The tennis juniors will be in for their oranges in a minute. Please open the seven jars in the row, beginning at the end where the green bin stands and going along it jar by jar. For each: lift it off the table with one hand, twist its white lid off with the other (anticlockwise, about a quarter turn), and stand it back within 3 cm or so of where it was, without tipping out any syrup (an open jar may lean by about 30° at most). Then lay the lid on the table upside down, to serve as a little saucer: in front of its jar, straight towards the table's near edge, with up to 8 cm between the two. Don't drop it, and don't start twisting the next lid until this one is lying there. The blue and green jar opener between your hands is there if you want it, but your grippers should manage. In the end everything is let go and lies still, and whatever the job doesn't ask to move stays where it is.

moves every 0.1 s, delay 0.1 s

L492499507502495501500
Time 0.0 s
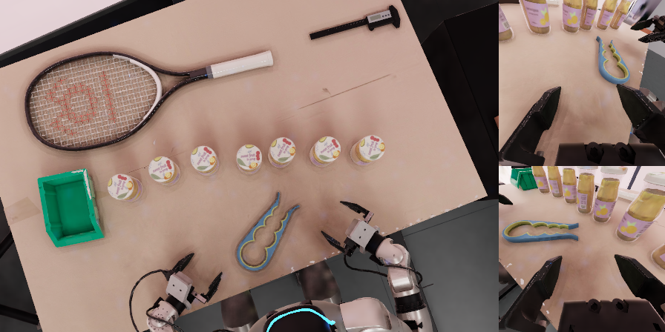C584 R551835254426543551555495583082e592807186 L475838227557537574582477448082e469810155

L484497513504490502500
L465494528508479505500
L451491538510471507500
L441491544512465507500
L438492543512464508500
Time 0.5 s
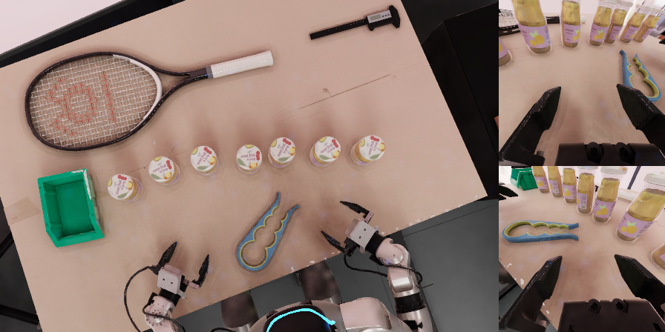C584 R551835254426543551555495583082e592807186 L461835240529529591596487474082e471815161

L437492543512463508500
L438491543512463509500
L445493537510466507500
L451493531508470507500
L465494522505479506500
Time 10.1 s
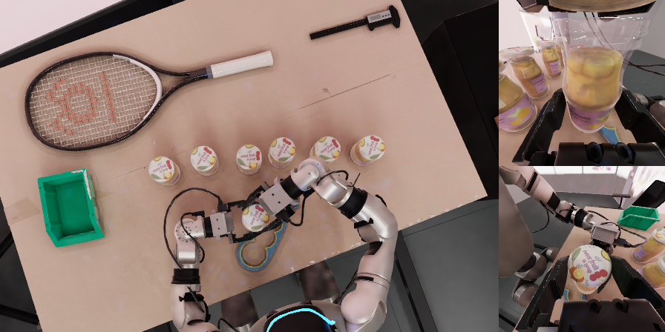C584 R502804252430543443438503578059e569791249 L509824254598507519519498402060e466815200

hold
hold
hold
R498490500498502501490 L489500502500493500490
R497481500494503501490 L478500505500486500490
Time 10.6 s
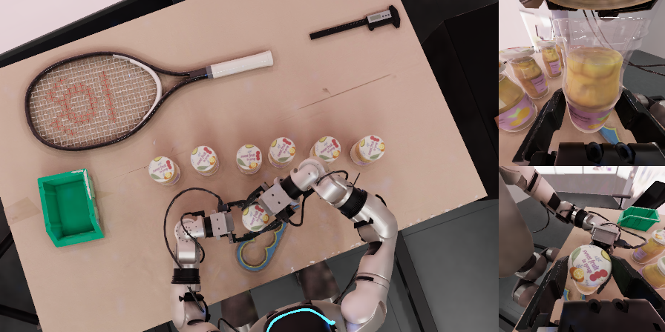C584 R502803252430542443438503578059e569791249 L508824255598508520521498402060e465815198

R491468502481510503490 L461500508501476500490
R486462504468517505490 L451498511502470499490
R483462507457519506490 L441497513502463499490
R482465509452517507490 L437496514502461500490
R484468512449513509490 L435495514502460500490
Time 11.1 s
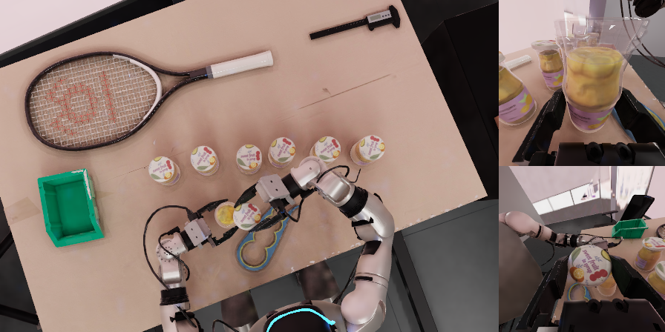C584 R495789253416511447454535581059e566792249 L487826259578508562562496422060e462815188

R487467513449510512490 L432495515502459501490
R490470513454508513490 L431495513502459501490
R491471511458506513490 L430496511502458502490
R494479508470504509490 L430496510502459502490
R497484505479502507490 L430496510501459502490
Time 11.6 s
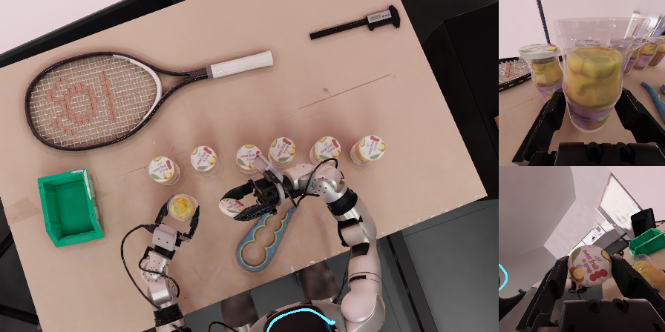C584 R489778258412469465453571553059e561800247 L461826265533508594594496467060e463816181

R500493503489501503490 L430498511500459503490
R500498501494500502490 L429501513500459503490
Re493506497 L437506516500465503490
R499502499e492506496 L446512517499471503490
R499505499 L463517514499482504490
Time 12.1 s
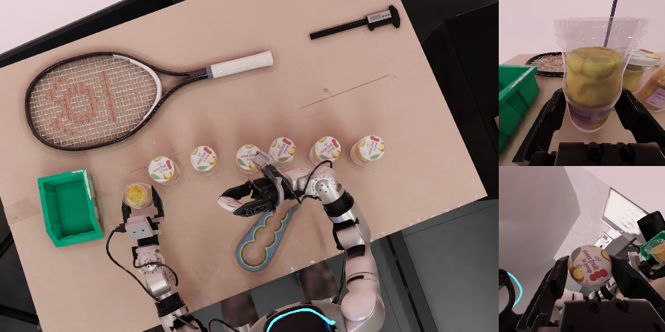C584 R489774259414459471450574544059e558803245 L433827272476509597597496524060e465818188

R500505501 L475521511499490504490
R499503499 L488519505499496504490
R499502498 L494515502499499504490
R499502499 L498504500500500505520
Re493504498 L500503499499501503520
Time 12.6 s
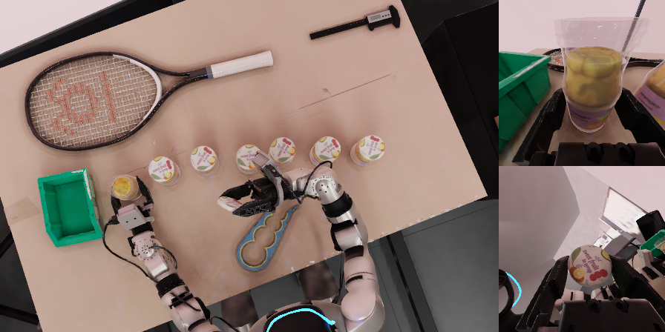C584 R489775259413460471451575544059e557804245 L424834276462508592592497538062e466816199

Re493503498 L502503498498501502515
L502505499497501502500
L502505499497501502500
L502507498497501502500
L502507498497501502500
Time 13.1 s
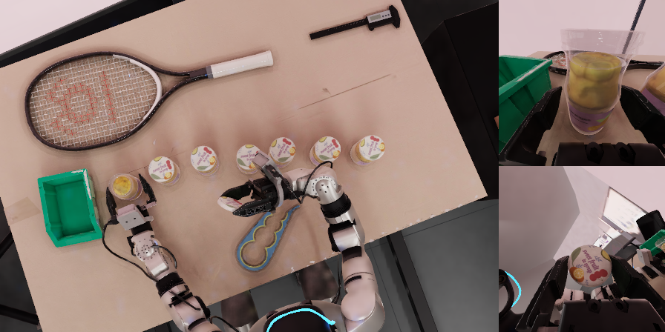C584 R489775259413460471451575544059e556805244 L424833277462506592592497538079e466815199

L502506498497501501500
L502504499
L501502500
hold
hold
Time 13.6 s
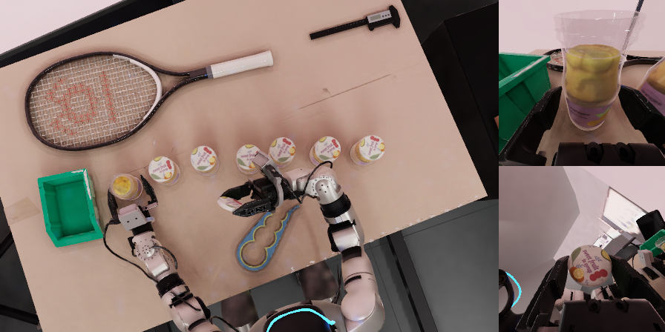C584 R489775259413460471451575544059e556805244 L425834276463508593593499537079e466816198

hold
L502498495
L504496490
L510485477502501501500
L514475467503502501500
R499500499498499500490 L523458459509507505500
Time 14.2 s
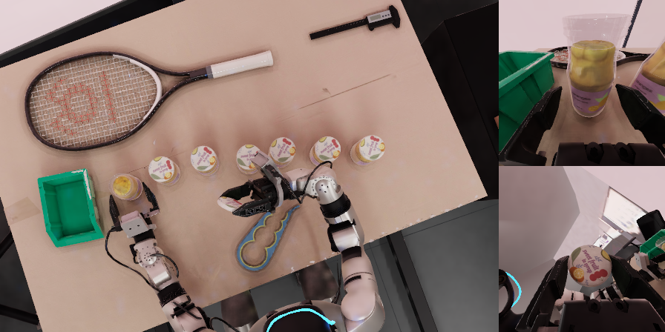C584 R489775259413460471451575544059e555805244 L427834270463510593593501537079e467818191

R498500499497498501490 L527446456514512509500
R493498498491494504490 L540441460519520514500
R489495497485489507490 L551438466522525517500
R483495494480485509490 L559438476523526519491
R483495495477483510490 L561437481523526521491
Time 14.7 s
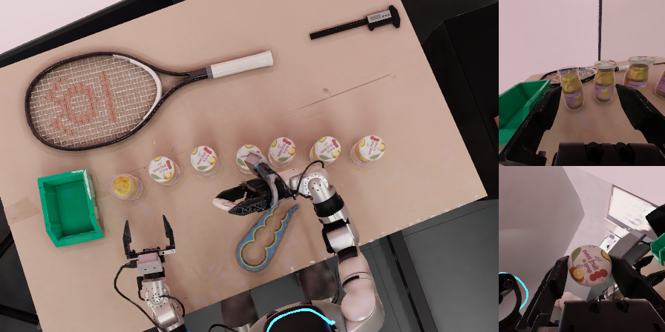C584 R485774258419450470442577526059e551804244 L446812252493483598599514509076e469818169

R483496494477483510490 L560436488523524523495
R483497496478485509490 L558437492523522524500
R487501497484489506490 L552444495521518522500
R491501498489492503490 L545452495519516519500
R495501498495495501490 L532466496514512514500
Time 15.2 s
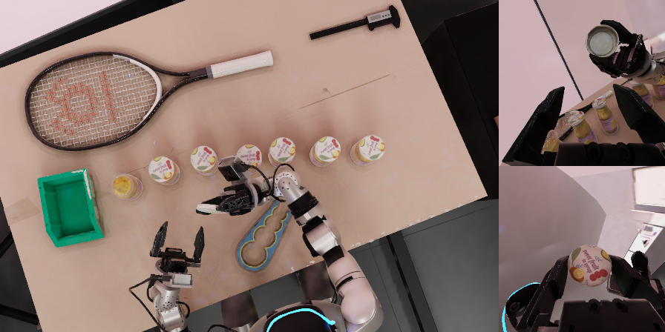C584 R479773257433431474430571491059e541801244 L471785250535456583587547488071e467817169

R496500497498497501490 L523475497510508510500
R498499497 L511489497504504505500
R498498496 L504496498
R499498497
R499498497 L497501500
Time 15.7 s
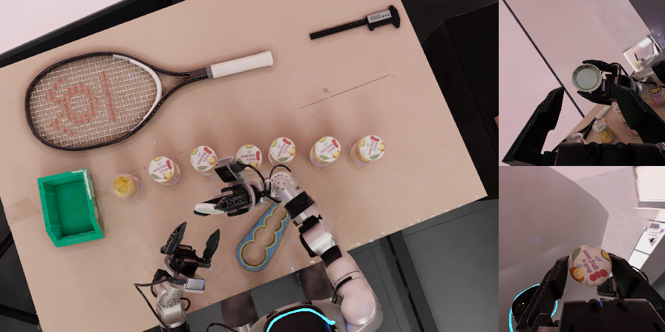C584 R478774257434430475430570488059e540800244 L477779249546453575581557485071e464816173

R499498498 L497500499
R500498499 L497500499
L497500500
L497500500
hold
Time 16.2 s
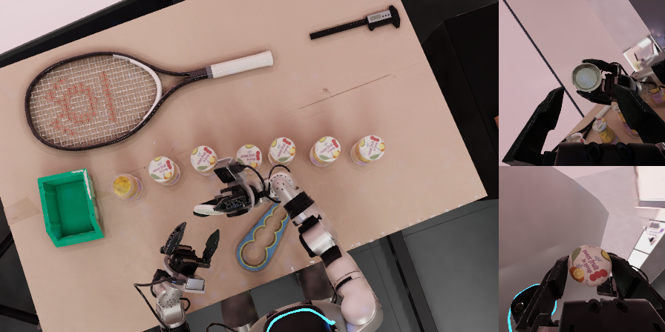C584 R478773256434430474430570488059e540799244 L477779249546453575581556485071e464816173

hold
hold
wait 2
L502499503
L504497507
L509493515
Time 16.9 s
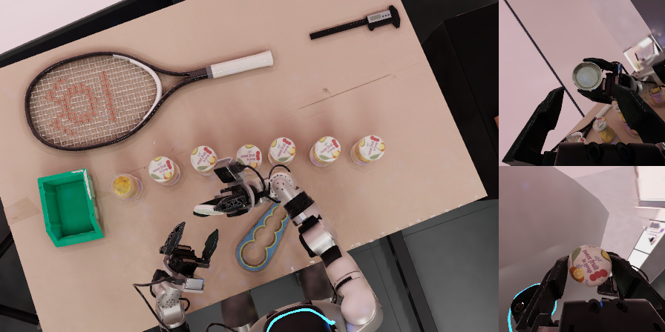C584 R478773256434430474430570488059e540799244 L477778250545453576582556486071e464816175

L514490520
L515489521
L514491519
L511493514
L509495510
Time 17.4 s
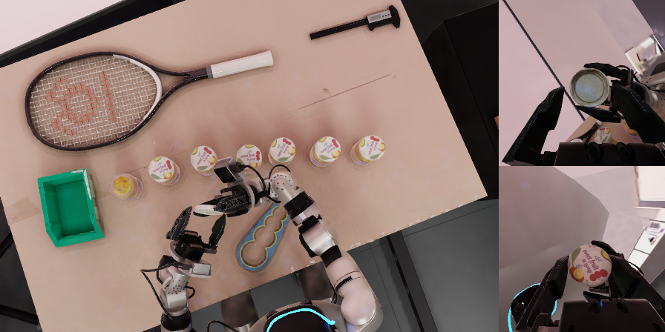C584 R478773256434430474430570488059e540799244 L481774257545453576582556486071e463816182

L506497505500500500472
L504498501501500500472
L503498499501500500484
L503498499501500501487
R499500500500500500514 L503498499501500501487
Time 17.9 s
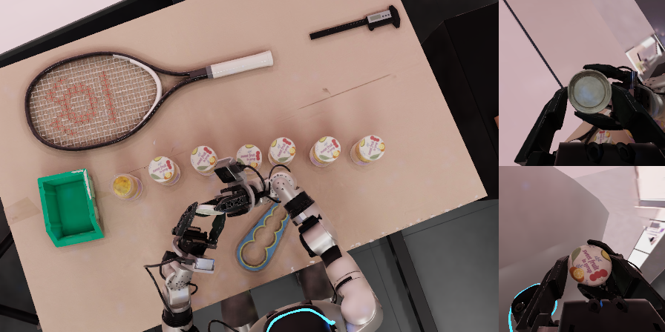C584 R478773256434430474430570488059e540799244 L482774259544454577582555486058e463816184

R499500500500500500513 L503498499501501501487
R499501500500500499510 L502499499
R499502500
hold
hold
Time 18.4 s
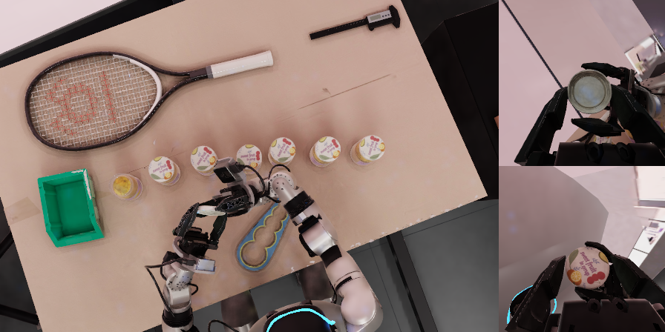C584 R478773256433430473430571489070e540799244 L483774259545453576582556485058e463816184

R503502501 L499500499
R504503502 L499500497500499499490
R513512505501500500500 L494505492496497498490
R521521508503501499500 L489508487493494496490
R530527508514505494500 L476523488483488490490
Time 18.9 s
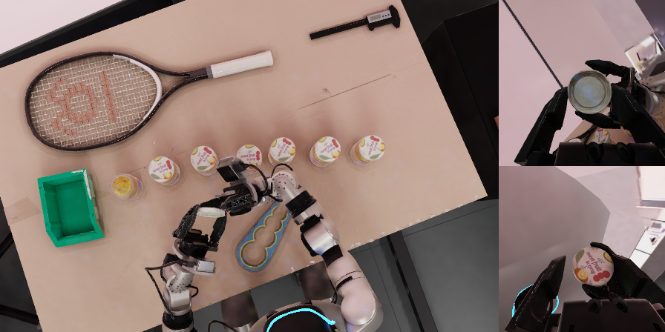C584 R481775257434430473430570489070e542799244 L482775257544455578582555485058e463816181

R538525508524508492500 L463535492476481485490
R540522502536510488500 L460545495470479483490
R541519500542512486500 L457549499468477482490
R542517500545514486500 L455552500468477482490
R543516501546514486500 L454556499467477482490
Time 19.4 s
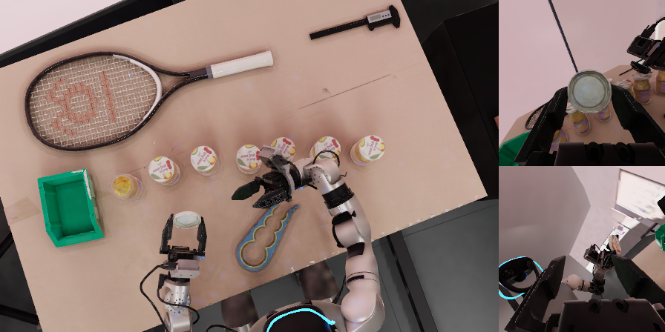C584 R499785261420456460443576531071e560800246 L466793255511485598595530494058e464815169

R542516502547513486500 L454559498467477482490
R546514505548514487500 L453562498467477482490
R546513506548513488500 L452564497466476482490
R546513507547513488500 L453564495466476482490
R541509509544512489500 L457565493467477483490
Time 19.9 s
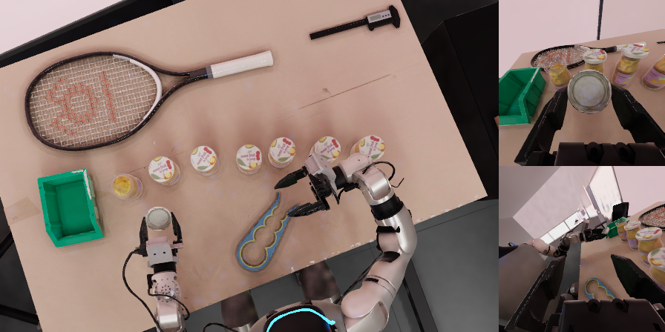C584 R520793262407505463469547583071e582795241 L447817256480532593598506519058e462814174

R535507508539510491500 L461566492468478483490
R526502508531508494500 L474564491475485487490
R521501508524507495500 L485559493483491492490
R513498508516506497500e511490489 L492545494491496497490
R509497507510504498500e508490493 L495530498497498500490
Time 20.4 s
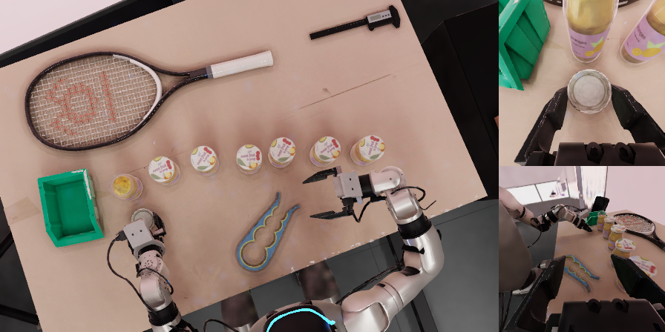C584 R533797264406530482483506598071e594791231 L434844254470568567591499542058e461814185

R505496505505503500500 L498514499500499501523
R503499504 L499505499500500501523
R504500504 L499501498499500500516
R504499504 L499501497
R504499504 L499501497
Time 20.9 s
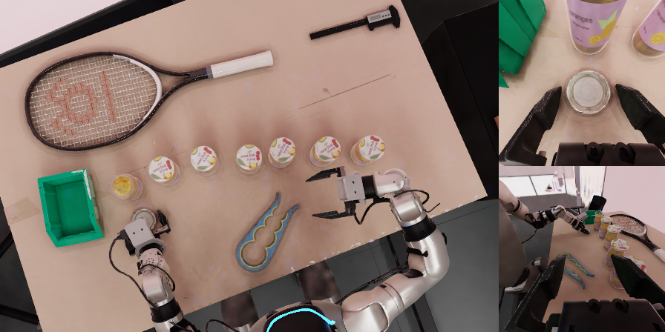C584 R534797264406531484484503599071e595790230 L434847254469567568591499542079e462815185

R503498504 L498501497
R502498503 L498501497
R501499502 L499501498
hold
hold
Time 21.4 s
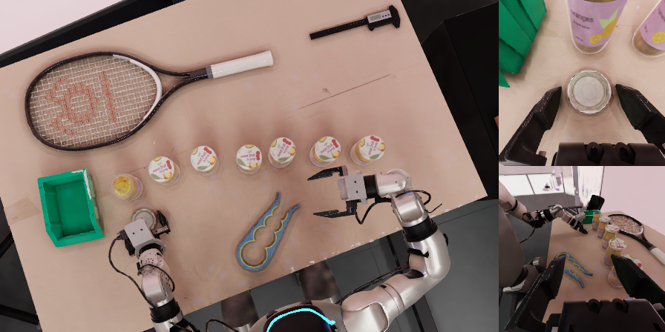C584 R534796265406531486485502599071e595789230 L434847254469567567591499542079e461815185

hold
L500490499
L500479499
L503467504504501501500
L505460509509502503500
L513469516518505506500
L519477523526507509500
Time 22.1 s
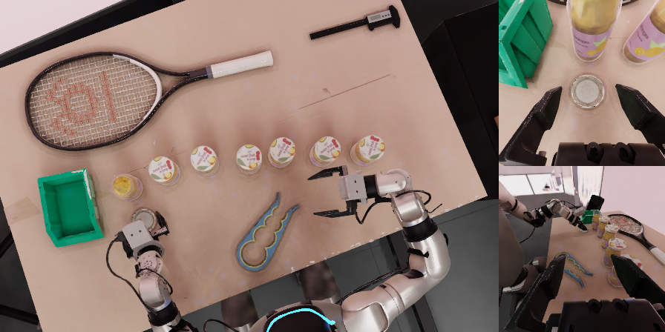C584 R534796265406531486486502599071e595789230 L435838254469565569591499542079e461815185

L530485533533508512500
L537483542537508514500
L538485541534508514500
L534489534528507513500
L524491523520505510500
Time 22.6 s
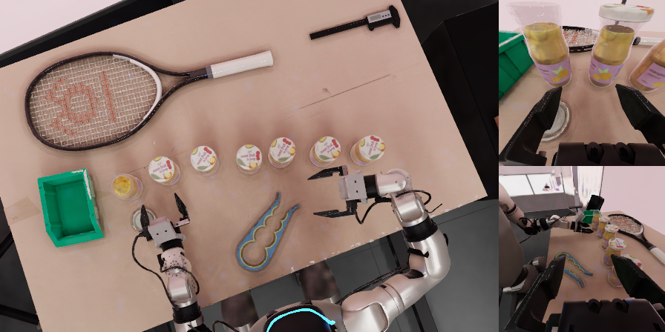C584 R534796265406531486486502599071e595789230 L448835268469522592595497532079e471822182

L520492517514505507500
L512492510509503505500
L509494506505503503500
L506494504503502501500
L506494503503502500500
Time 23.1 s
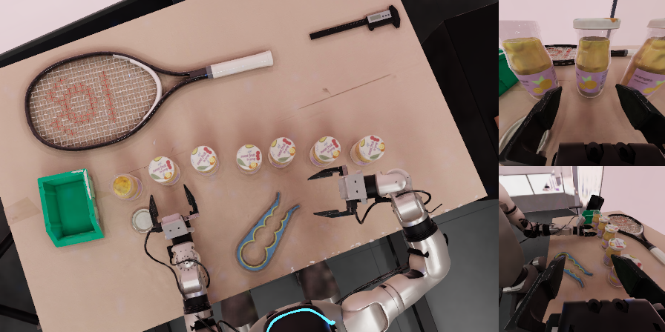C584 R534796265406531486486502599071e595789230 L451834271470510595595500530079e475823184

L505494503503502500500
L505494503503502500500
L505496503
L503497502
L502498501
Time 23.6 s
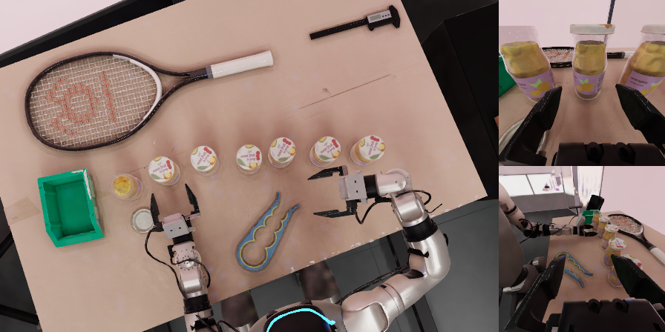C584 R534796265406531486486502599071e595789230 L452833272472508596596499529079e475823184

hold
hold
L500500505
L498500510
L495503520
L492505526
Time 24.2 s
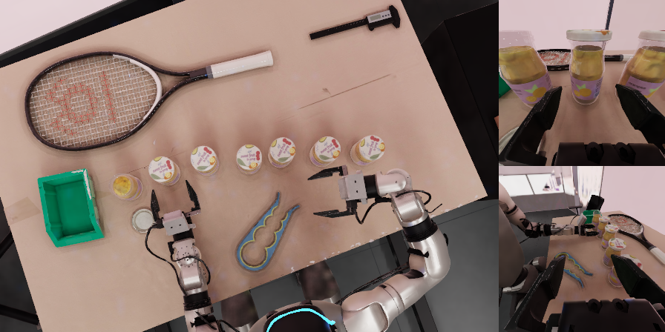C584 R534796265406531486486502599071e595789230 L452832275472507596596499528079e475823187

L491507527
L490509523
L491507516
L493507510
Re502494500 L496504504499499501464
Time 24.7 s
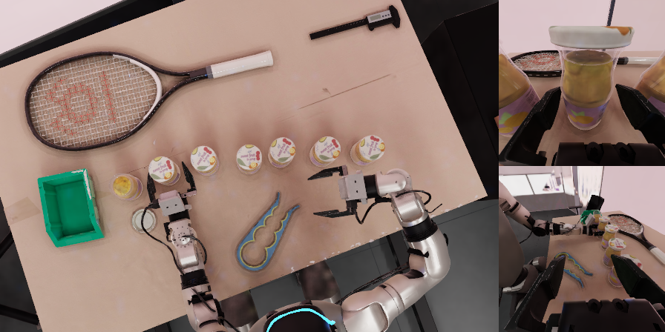C584 R534796265406531486486502599071e595789230 L449834286472507596596499528079e474820199

Re502493500 L498502501499499501464
L498500500499499500477
L499500500499500500484
R493503497499503499500 L500491499500500500484
R486505493499506498500 L500482498500500500484
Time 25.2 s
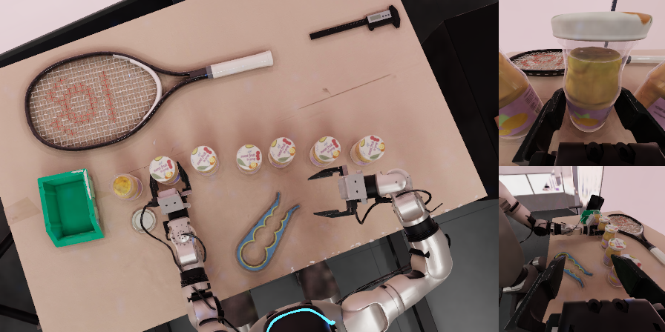C584 R534796265406531486486502599071e596788229 L449834286472508596596499529060e474820199

R471509483499511494500 L507471490501502500490
R461510478500515492500 L513461484503504501490
R457512472500513492500 L535459475505514501490
R460515471500511492500 L553467468505522501490
R470514477499507494500 L571478468505530500490
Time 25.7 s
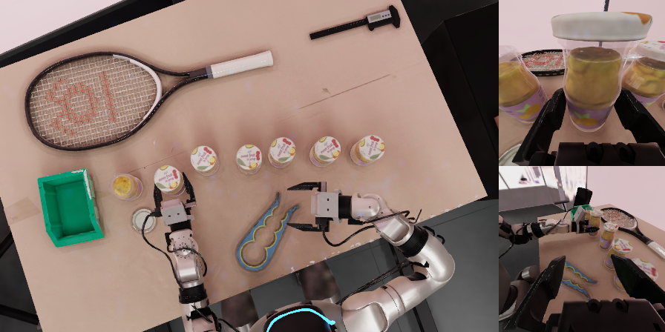C584 R518799258408538506506500600071e596788229 L458828275483514598599500517060e472821188

R481514482498504495500 L581482474506535499490
R492511491497502496500 L583484476506536499490
R497508494498501497500 L582487473506536499490
R500506498 L574489473505533499490
R500504498 L568490475505530499490
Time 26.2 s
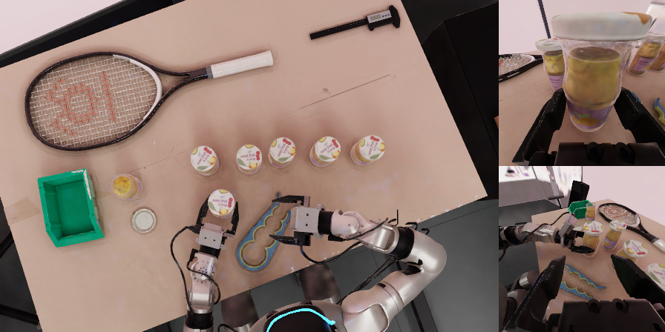C584 R513801253410542509510500600071e593789233 L489826264530513595595498470060e471821177

R500504499 L550490482505522499490
R500503499 L536491486504516499490
R500502499 L518492493504508499490
L508491497504503499490
L503490500504501498490
